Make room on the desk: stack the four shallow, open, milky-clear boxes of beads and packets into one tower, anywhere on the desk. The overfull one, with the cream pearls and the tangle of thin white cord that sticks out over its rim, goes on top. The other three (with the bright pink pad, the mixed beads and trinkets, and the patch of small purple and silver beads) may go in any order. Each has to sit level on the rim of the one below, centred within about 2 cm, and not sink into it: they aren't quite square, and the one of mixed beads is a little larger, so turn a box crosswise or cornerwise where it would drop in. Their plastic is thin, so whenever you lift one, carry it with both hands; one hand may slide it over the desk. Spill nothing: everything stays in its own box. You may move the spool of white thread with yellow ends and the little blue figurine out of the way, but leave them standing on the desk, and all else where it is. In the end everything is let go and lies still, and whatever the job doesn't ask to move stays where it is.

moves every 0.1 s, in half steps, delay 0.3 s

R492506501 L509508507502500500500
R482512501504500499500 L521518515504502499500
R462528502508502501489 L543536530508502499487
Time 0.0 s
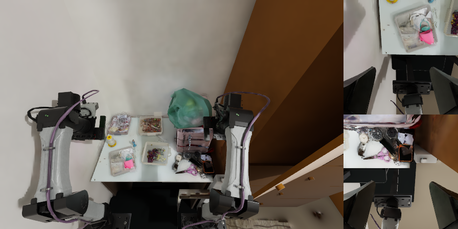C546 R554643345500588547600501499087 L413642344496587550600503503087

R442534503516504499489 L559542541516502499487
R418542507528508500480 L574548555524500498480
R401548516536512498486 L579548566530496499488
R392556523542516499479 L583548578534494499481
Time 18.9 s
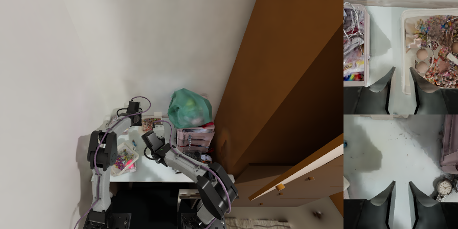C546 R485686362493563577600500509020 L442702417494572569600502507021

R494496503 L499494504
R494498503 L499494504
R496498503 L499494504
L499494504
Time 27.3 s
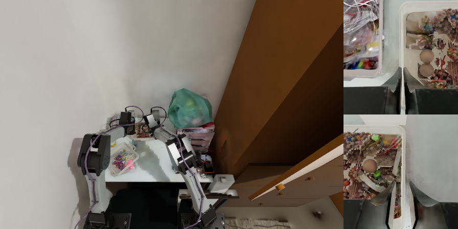C546 R475710411496564577600501504020 L433711406495571570600501506003

R507502503
R505502503
R504502501
hold
hold
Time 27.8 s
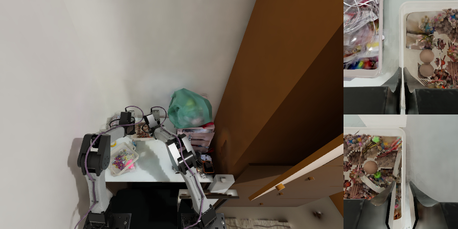C546 R476710411496563577600502504020 L433711406495571570600501506003

hold
R498502498500500500480
R498500498500500500480
R498500498500500500491
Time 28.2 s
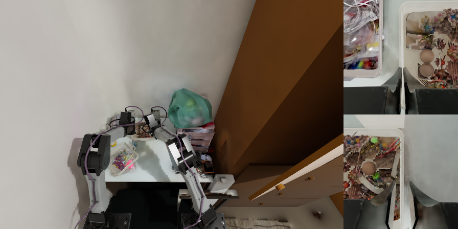C546 R476710411496563577600502504020 L433711406495571570600501506003

hold
hold
hold
hold
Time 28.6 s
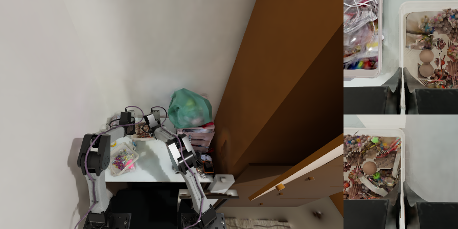C546 R476710411496563577600502504003 L433711406495571570600501506002

hold
R500486500 L502486500
R500472500 L500472500
R500440500 L500440500
R500410500 L500410500
R500374502 L502374502
R503340508506502501498 L504344512508500499499
R505326503510504500498 L502332510514502498499
R505328493512504500498 L502334502514502498499
R504358473510504498498 L499366484514502496499
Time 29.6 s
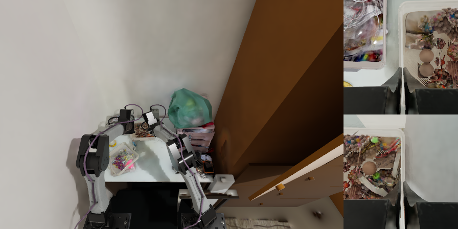C546 R474706410495567574600501506003 L431706404494575565600503507003

R502386463510506498498 L498394476512504496499
R502414459510508498498 L495422470512504496499
R502430459510508498498 L495440470514506496499
R505442465510508498498 L498454476514506496499
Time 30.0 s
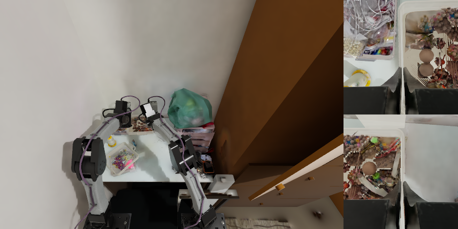C546 R472689408493567574600502507003 L429689401492575565600503508003

R510448472510510498498 L504456487514508496498
R517444489514510498498 L511454502515508496499
R520440497514510498498 L514452512517508495498
R523438504516510497498 L517450516517508495498
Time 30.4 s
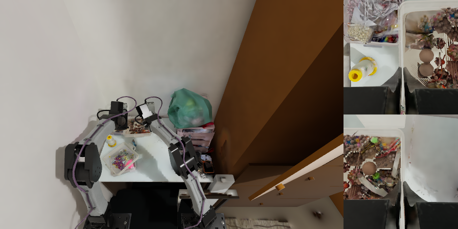C546 R469688402492568573600502509003 L426687394491576564599504509003

R521438507516510499498 L515450520517508495498
R521438507516510499498 L515450520517508495498
R521438507516510499498 L515450520517508495498
R517442507514508500498 L513452520517506495498
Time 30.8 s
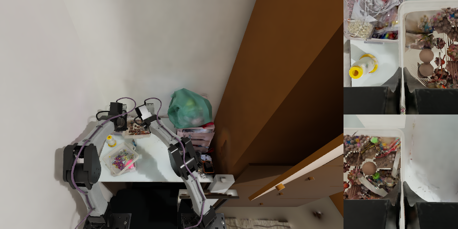C546 R469688401493569572600502508003 L426687394491577563600504509003

R513454508512506500498 L511462518514504496498
R509472507506504501498 L506478515510502498498
R505488505 L502490514
R501494506 L500494510
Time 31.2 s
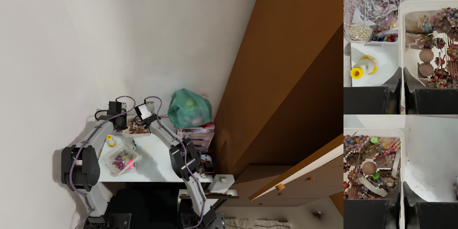C546 R470682400495565576600501505003 L427682394494573568600502507003

R501494504 L497494509
R501494504 L497496509
R501494504 L497496509
R501496504 L497496509
R501496504 L497496509
L497498507
L499500504
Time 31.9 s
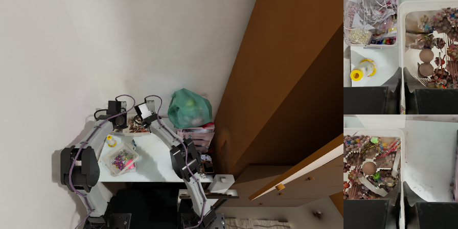C546 R471680401496564577600501505003 L428681395495572569600501506003

L499502504
L498504502
L498504502
L498504502
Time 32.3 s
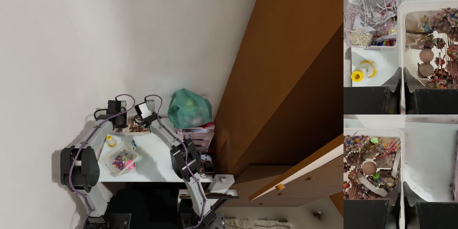C546 R471680401496563577600501504003 L428681396495572570600501505003

R498504500 L500504500
R498504498 L500504500
R498504498 L500506500
R498506498 L500506498
R498506498 L500506498
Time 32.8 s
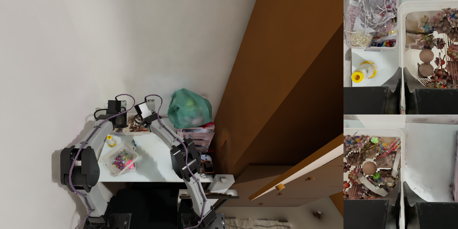C546 R471679401496563578600501504003 L428680396495571570600501505003

R494506489 L496506488
R491506479 L491508479
R483506458 L484508460
R474508439 L476508441
R464504413500502500498 L466504412496502499499
R458496399 L456496400
R453492384504506499498 L450492388
